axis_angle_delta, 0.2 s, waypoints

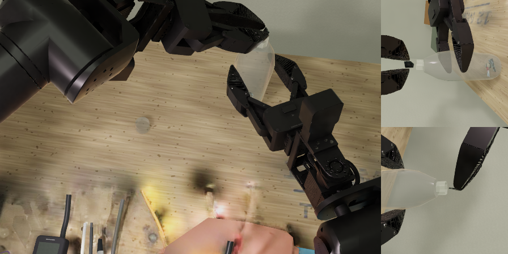R 627 -154 128, 92 34 -18, 34 -94 0, 65. L 615 -148 234, 21 -86 -46, 97 24 0, 13. Camera 157 1 866, 43 -6 -90, -2 -100 6

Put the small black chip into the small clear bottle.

right gripper: 5.2
left position: 0.0 0.2 -0.7; rotation: 0.83 -0.36 0.44 0.2; gripper: 0.7
